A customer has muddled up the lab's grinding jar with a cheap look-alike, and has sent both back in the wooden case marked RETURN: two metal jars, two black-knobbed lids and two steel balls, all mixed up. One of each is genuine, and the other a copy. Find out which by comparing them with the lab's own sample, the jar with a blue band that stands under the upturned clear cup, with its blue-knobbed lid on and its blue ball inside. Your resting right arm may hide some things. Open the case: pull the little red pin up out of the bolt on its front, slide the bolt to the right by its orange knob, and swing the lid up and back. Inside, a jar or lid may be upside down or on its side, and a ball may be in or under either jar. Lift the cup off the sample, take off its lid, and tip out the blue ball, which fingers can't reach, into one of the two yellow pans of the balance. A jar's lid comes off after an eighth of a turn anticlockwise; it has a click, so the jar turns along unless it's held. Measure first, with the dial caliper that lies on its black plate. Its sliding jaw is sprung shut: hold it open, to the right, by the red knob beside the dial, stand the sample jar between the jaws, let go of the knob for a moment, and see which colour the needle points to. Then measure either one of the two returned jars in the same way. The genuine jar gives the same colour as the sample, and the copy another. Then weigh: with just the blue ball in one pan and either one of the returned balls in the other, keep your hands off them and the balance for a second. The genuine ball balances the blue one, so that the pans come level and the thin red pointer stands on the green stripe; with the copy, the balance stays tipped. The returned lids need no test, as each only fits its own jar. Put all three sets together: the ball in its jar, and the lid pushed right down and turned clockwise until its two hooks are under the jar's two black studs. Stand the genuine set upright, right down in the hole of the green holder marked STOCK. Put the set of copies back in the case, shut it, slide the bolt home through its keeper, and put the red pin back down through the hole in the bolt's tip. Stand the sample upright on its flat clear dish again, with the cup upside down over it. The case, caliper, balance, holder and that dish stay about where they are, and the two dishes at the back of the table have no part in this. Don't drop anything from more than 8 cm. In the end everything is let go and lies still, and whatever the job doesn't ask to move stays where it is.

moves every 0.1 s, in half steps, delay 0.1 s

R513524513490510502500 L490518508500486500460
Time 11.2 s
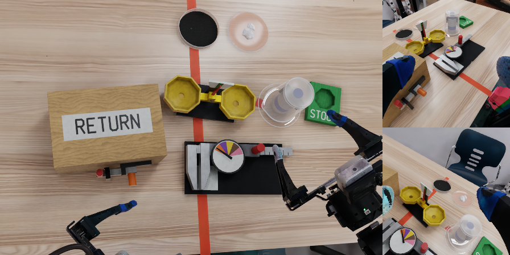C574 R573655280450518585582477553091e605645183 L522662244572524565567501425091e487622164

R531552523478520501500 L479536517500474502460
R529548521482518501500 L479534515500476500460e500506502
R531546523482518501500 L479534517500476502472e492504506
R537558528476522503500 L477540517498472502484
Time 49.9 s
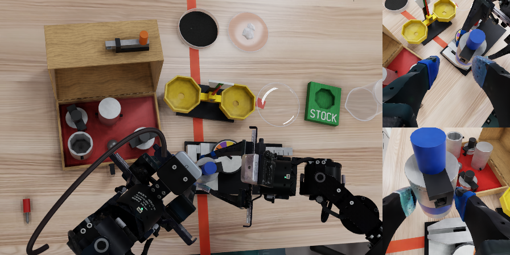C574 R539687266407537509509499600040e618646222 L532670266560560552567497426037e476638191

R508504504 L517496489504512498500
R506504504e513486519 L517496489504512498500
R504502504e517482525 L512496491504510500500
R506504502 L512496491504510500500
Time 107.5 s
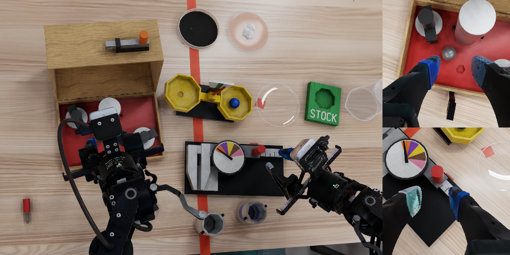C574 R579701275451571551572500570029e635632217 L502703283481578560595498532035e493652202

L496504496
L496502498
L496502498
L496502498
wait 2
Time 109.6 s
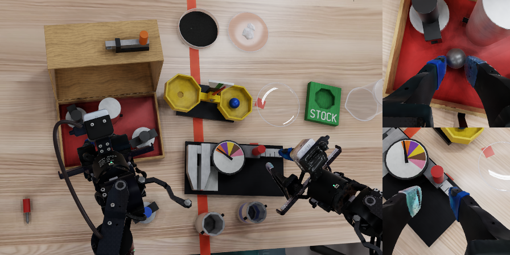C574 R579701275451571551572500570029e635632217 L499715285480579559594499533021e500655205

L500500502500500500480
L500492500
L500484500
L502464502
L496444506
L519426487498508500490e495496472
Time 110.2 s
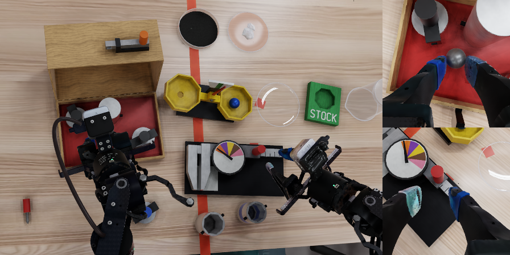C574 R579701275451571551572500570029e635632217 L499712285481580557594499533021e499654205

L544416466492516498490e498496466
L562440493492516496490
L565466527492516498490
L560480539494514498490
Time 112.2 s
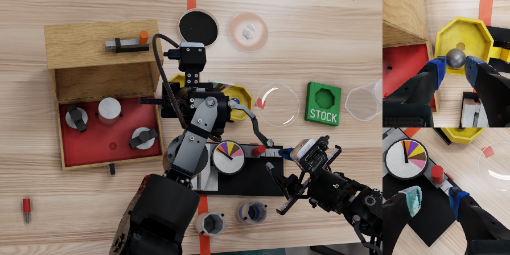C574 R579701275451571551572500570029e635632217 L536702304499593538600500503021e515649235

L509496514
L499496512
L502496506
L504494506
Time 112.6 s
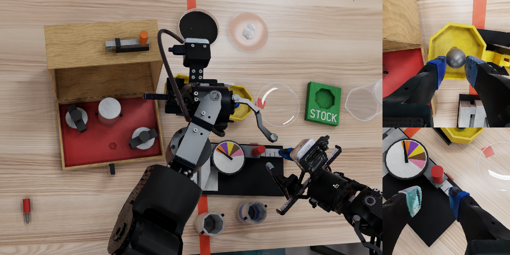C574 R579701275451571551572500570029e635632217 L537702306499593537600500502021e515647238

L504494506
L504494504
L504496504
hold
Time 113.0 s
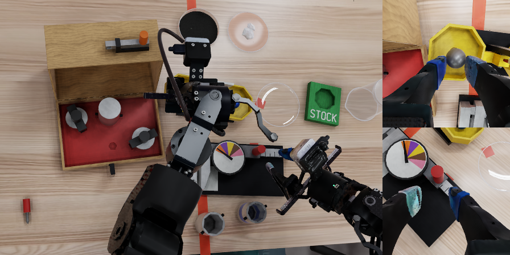C574 R579701275451571551572500570029e635632217 L538702306499593537600500502021e515647238

hold
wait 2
L500510500
L502522500
L500528496
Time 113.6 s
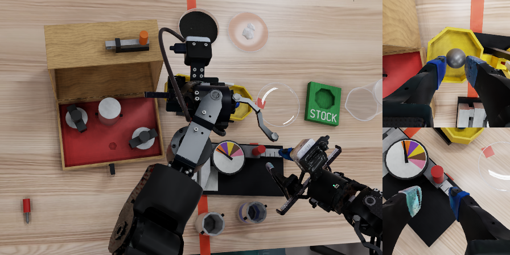C574 R579701275451571551572500570029e635632217 L538703307500592539600499502021e515647238

L500528496
L498524500
L500520498
L498510500498500500514e494496508
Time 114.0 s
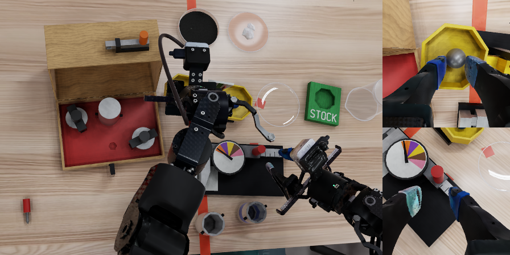C574 R579701275451571551572500570029e635632217 L538708306499592539600500502021e517647238

L500504500498500500510e492496506
L494500502500500502507
L492504496
L492504498
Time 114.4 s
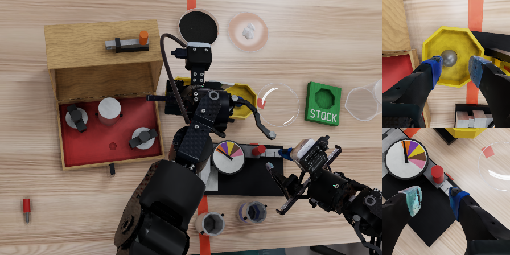C574 R579701275451571551572500570029e635632217 L540708307501592538600499501030e517646240

L492504498
L496490498
L496478498
L500460496
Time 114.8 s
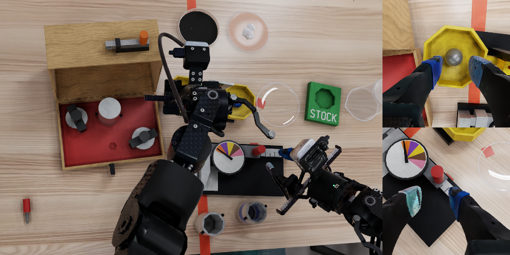C574 R579701275451571551572500570029e635632217 L539707307500593538600499502030e516646239

L500452492
L500450490
L501450488
L500470492
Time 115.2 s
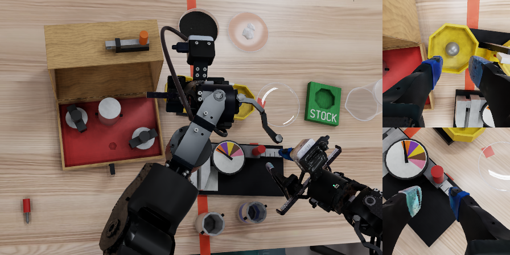C574 R579701275451571551572500570029e635632217 L539697305501593538600498502030e512647238

L500490498
L498502498
L496504496
L496504498
L496504498
hold
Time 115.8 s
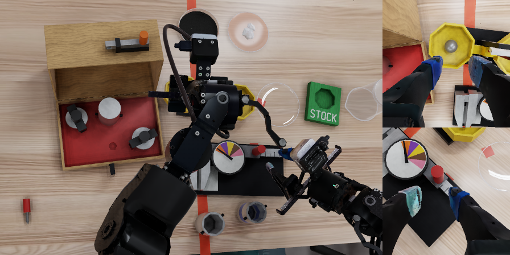C574 R579701275451571551572500570029e635632217 L539694305501592538600498502030e511647238

hold
hold
hold
hold
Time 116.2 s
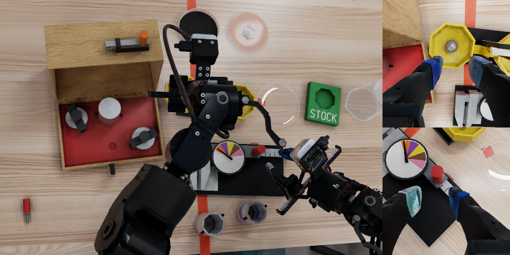C574 R579701275451571551572500570029e635632217 L539694305501592538600499502030e511647238

hold
hold
hold
hold
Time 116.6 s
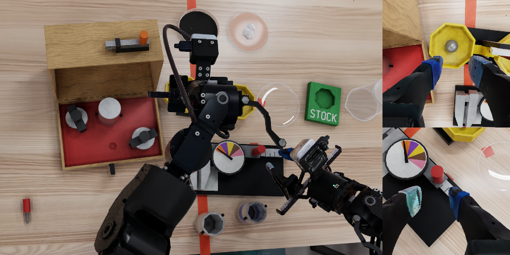C574 R579701275451571551572500570029e635632217 L539694305501592538600499502030e511647238

hold
hold
hold
hold
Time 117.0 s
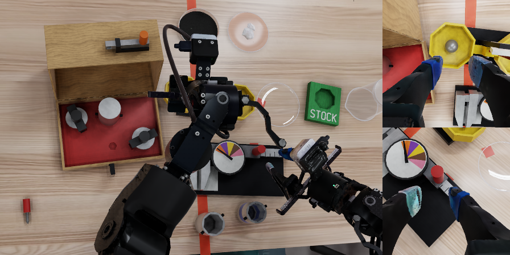C574 R579701275451571551572500570029e635632217 L539694305501592538600499502030e511647238

hold
R485478511490506494500 L493502486504512496500
R469458525480510489500 L487502471510522492500
R458444536488506493500 L483504469508520492500
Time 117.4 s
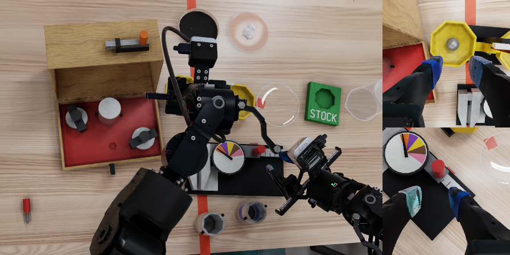C574 R579701274456577546574501567029e634632219 L538695303503592540600498496030e508648235

R460464552486506491500 L488502467511524488500
R467490563479512487500 L486498467515530487500
R473492555486510491500 L483502473508520492500
R483504555488508491500 L487500475506516492500
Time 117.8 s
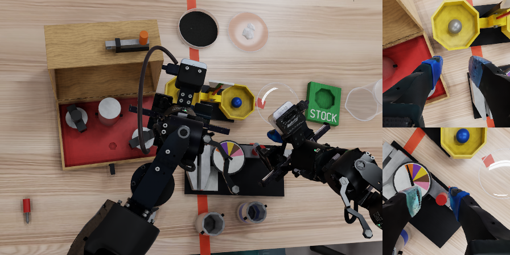C574 R572695282464585538577504564029e629636227 L535696296516588544598493479030e499651227

R487522559483510487500 L491496474511522488500
R481520563482510489500 L483502471508520490500
R481520561480508489500 L483502471508522490500
R487526565481510485500 L487498471511524488500
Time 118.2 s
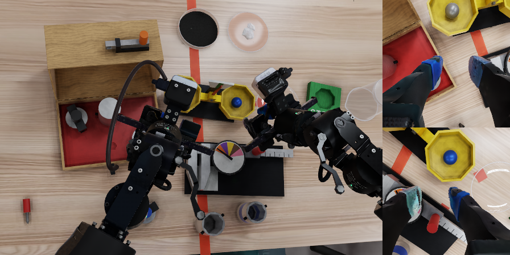C574 R568698295473592530582505557029e616639239 L532697290529584546592489463030e491651219

R485522563483510487500 L481500471510520492500
R492510536490504494500 L484500465510524490500
R503502512 L482500459513532487500
R506502502 L474504455513532487500
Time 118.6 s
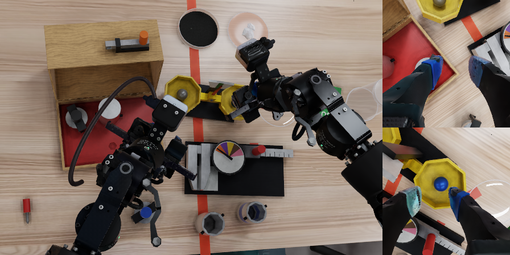C574 R564701304480595522585506553029e604637248 L530697284541579546585486448030e485648212

R504502500 L474504455513532487500
L472506455513532489500
L470506455513532489500
L470508455513532489500
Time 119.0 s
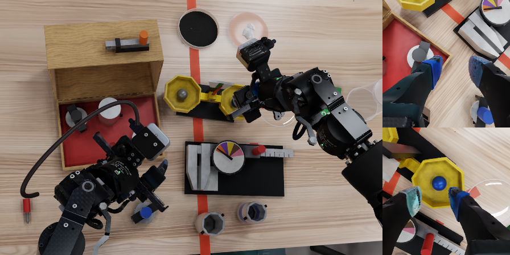C574 R565702304480596522585505553029e604637249 L525697273562568540565485425030e476642206

L470508453511532488500
L472510453511532488500e473470513
L472510453511532488500e471466525
L470512457512532491500
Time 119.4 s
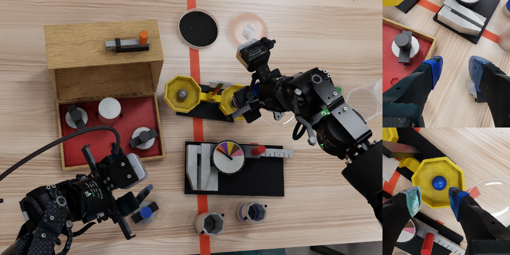C574 R565702304480596522585505553029e604637249 L521698264575559531547487413030e472637206

L472512461512532491500
L478516463510530490506
L477516475510524492506
L485514485510518492500
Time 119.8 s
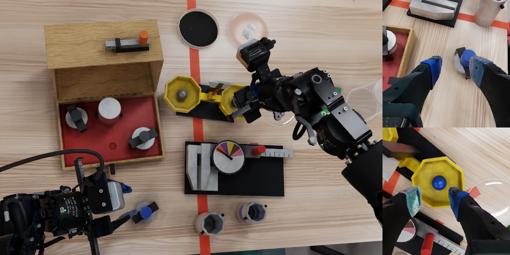C574 R565702304480596522585505553029e604637249 L515701254585550515521493403033e470634211

L494508496506510494500e505500530
L496508498504508496500e505498528
L494506496504510496500
L492508496506510496500
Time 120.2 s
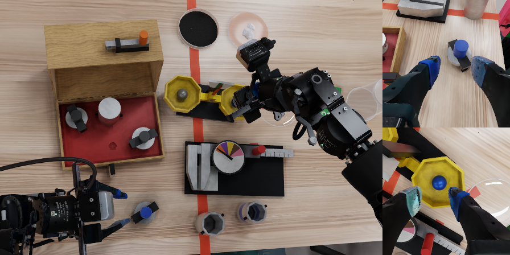C574 R565702304480596522585505553029e604637249 L514703251588546509512496401035e471635216

L496508496506510496500
L496508496504508496500
L496508496504508496500
L496506498504508496500
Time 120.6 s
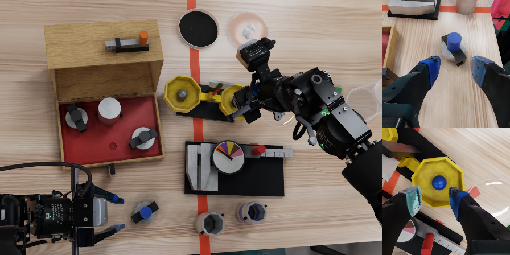C574 R565702304480596522585505553029e604637249 L512705249590544505506498400035e473637219

hold
L500498506
L502496506
L502498506
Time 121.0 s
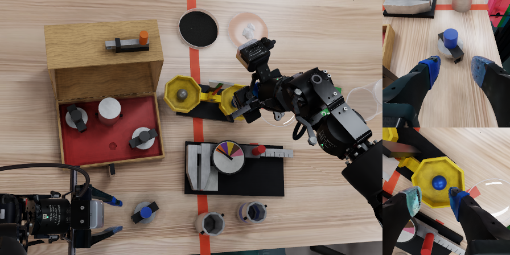C574 R565702304480596522585505553029e604637249 L512706248590543502503499400035e475639220

L502498506
L504496506
L504498504
L502498504
hold
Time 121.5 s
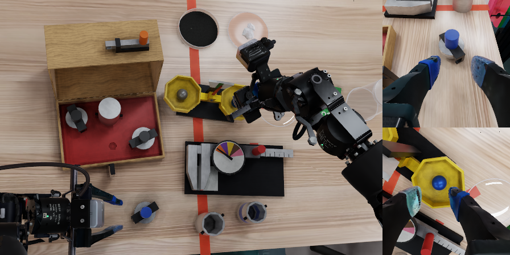C574 R565702304480596522585505553029e604637249 L512706248590543502502500400035e475639221

hold
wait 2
R498512500502488508500
R498524500503476516500
R502538502504486510500
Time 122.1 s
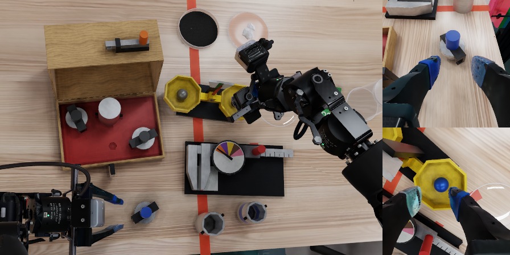C574 R564703304475594521580508559029e603637249 L512706249591542502502500400035e475639221

R506550500
R496540498
R490524498
R496516502
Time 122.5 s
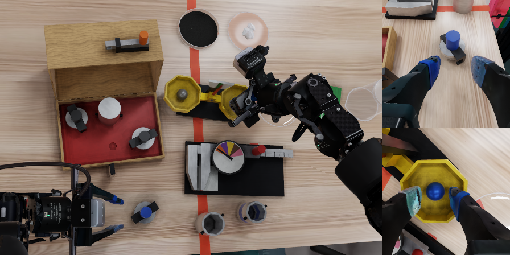C574 R565710304472594520578510562029e600638249 L512706249591542502502500400035e475639221

R496514502
R494506502
R498502502
R498502500500500500471
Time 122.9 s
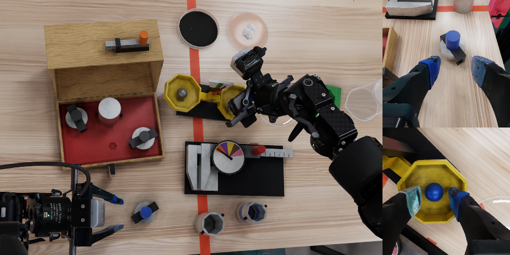C574 R565712305472594521578510561029e598638250 L512706249591542502502500400035e475639221

R498502500500500500471
R498500502500500498480
R500500502502500498480
R500500502502500500480
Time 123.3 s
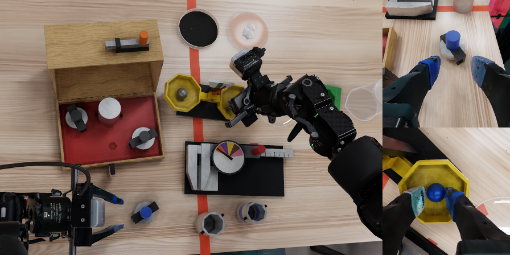C574 R564712304472594520578510562021e598638250 L512706249591542502502500400035e475639221

R502494502
R500486500
R498468500
R498456500
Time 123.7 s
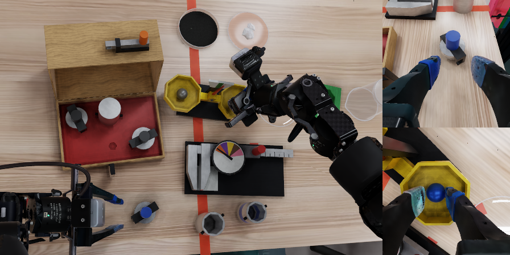C574 R564712304472594521578509562021e598638249 L512706249591542502502500400035e475639221

R496450502
R496450502
R499462474504500502490
R501474446508500502490
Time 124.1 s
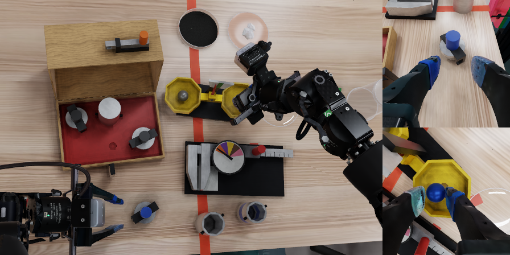C574 R564704304473594520578509562021e604637248 L512706249591542502502500400035e475639221

R502484424506500502490
R500486420506498502490
R500484422506498502490
R502484424506498502490
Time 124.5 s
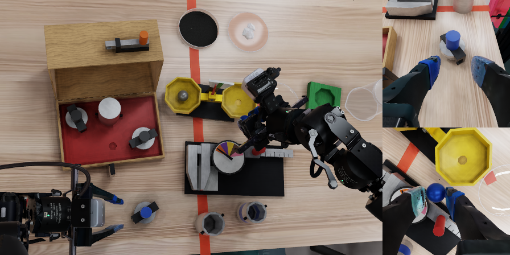C574 R565699290472592526579506561021e616640238 L512706249591542502502500400035e475639221

R502486424508498504490e537506442
R502488424508498504490e535504438
R504490422506500504490
R505494426508500502490
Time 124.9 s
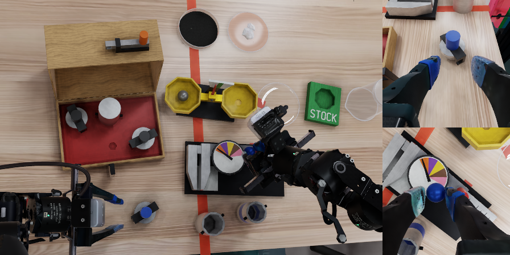C574 R566698277471591530579504562021e623640228 L512706249591542502502500400035e475639221

R508498424508500502490
R507500426
R504500448502498502490
R504498462
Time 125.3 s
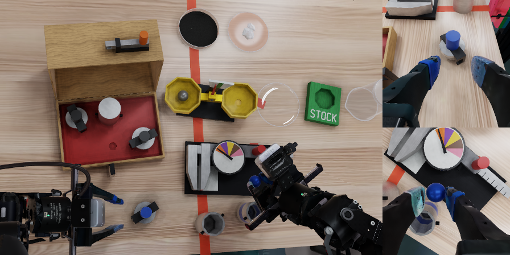C574 R568697263471589536579502561021e630638218 L512706249591542502502500400035e475639221

R506498464504500502490
R506500462
R503500468502500500490
R501500476e503498474
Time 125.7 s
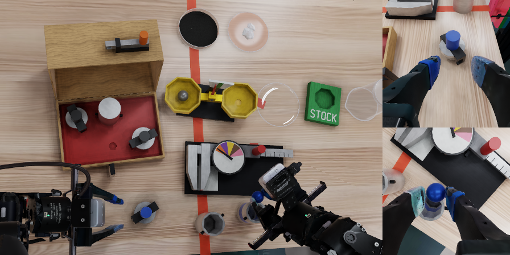C574 R569697256470588538579501561021e632636214 L512706249591542502502500400035e475639221

R501500480e503498476
R503498484502500502490
R501496486
R503498484
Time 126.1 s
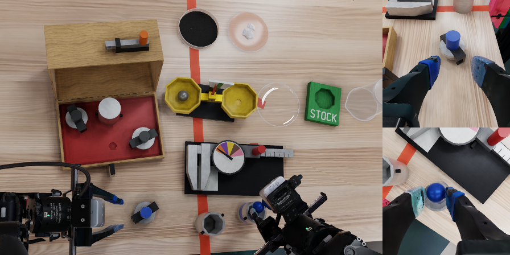C574 R570698252470587538579501561021e633636211 L512706249591542502502500400035e475639221

R503498486
R502498492
R500496498e498500490
Re498500490
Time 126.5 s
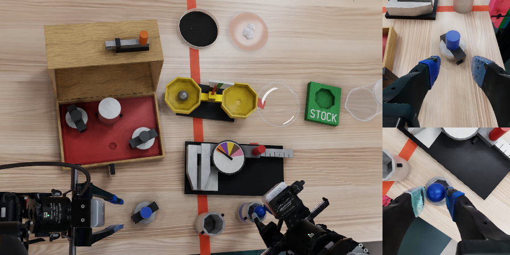C574 R570698250470587539579500561021e633635210 L512706249591542502502500400035e475639221

hold
R496496498
R496496500
R496498500
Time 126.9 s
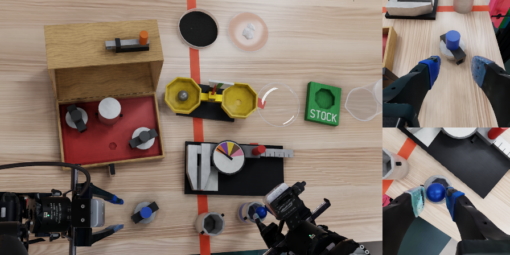C574 R571697250470587539579500561021e633635209 L512706249591542502502500400035e475639221

hold
hold
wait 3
R502506500
R504510502
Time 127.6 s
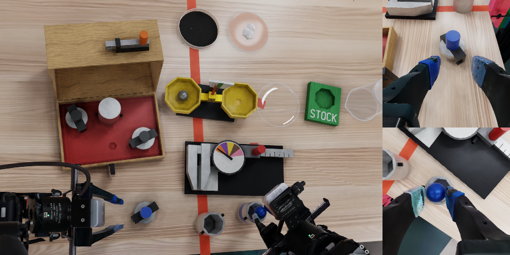C574 R570697250470587539579500561021e633635209 L512706249591542502502500400035e475639221

R504512504
R504512502
R502508502502500500515
R502504500502500500515
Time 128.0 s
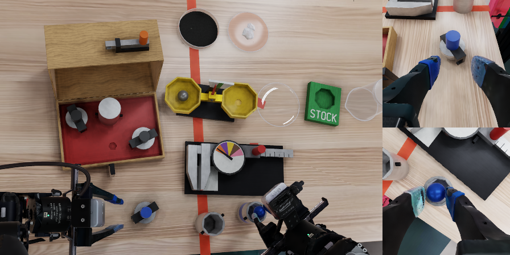C574 R571699250469587539579500562022e633635208 L512706249591542502502500400035e475639221

R500504500500500500512
hold
hold
hold
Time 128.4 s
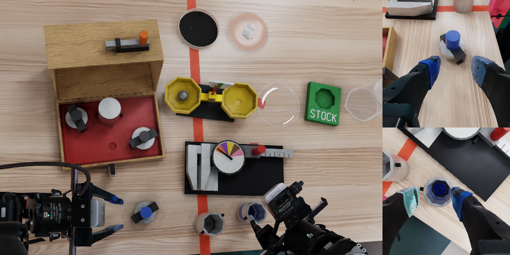C574 R570699250469586539579500562034e633635208 L512706249591542502502500400035e475639221

hold
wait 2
R506470492
R513440485
R513464485512500511518e523464473
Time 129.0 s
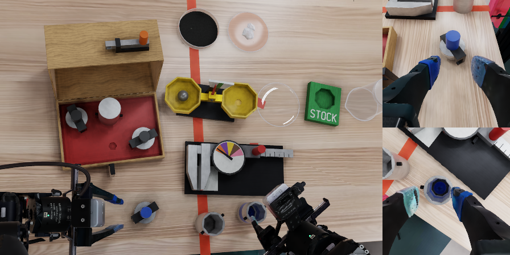C574 R571696249469587539579500562034e634634208 L512706249591542502502500400035e475639221

R509500486523500519518e514472461
R517528477521500517509
R517530479521498517500
R517530483523498517500
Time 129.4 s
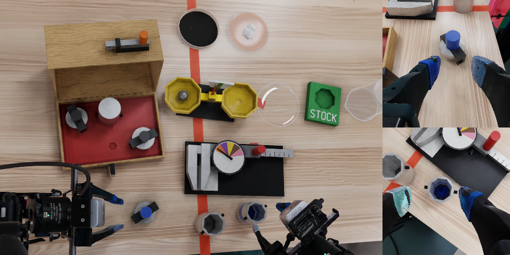C574 R572694248457573553579501562051e637629202 L512706249591542502502500400035e475639221

R517530483523498517500
R515530483523498519500
R513530485525498519500
R515532485525500519500
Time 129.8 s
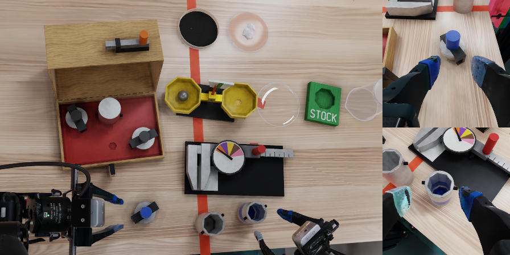C574 R574698246446554565577501563051e635630198 L512706249591542502502500400035e475639221

R513534485523500519500
R511534486516500511500
R508530494510500504500
R504520500506500504500
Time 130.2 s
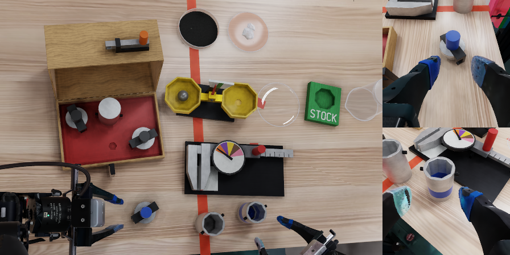C574 R576704243441538571577500564051e629636195 L512706249591542502502500400035e475639221

R502518500504500504500
R500516500506498504500
R500516498506498502500
R502516498504500502500
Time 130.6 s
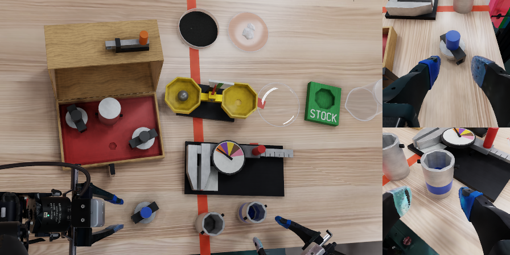C574 R576707243440533573577500564051e626640196 L512706249591542502502500400035e475639221

R502512500
R500506500
hold
hold
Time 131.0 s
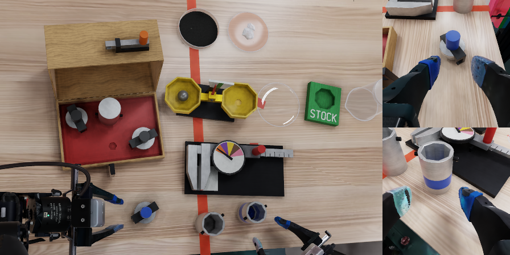C574 R577709243440532573577500564051e624642196 L512706249591542502502500400035e475639221

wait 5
R489506514 L522506501
R479510527 L546514502
R470514537 L558516503
R470516537 L554518497
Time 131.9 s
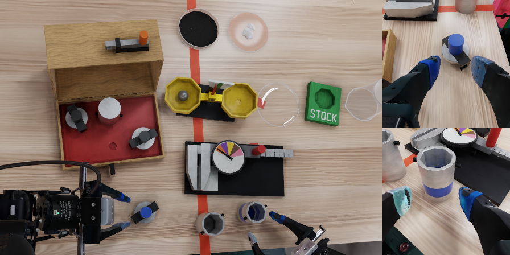C574 R574710246439531573577500564051e622644197 L517708250590543502502501400035e476640221

R479512527 L534514498
R489508518 L522508497
R498506506500500498460 L510504498
R500504500500500500460 L504502496
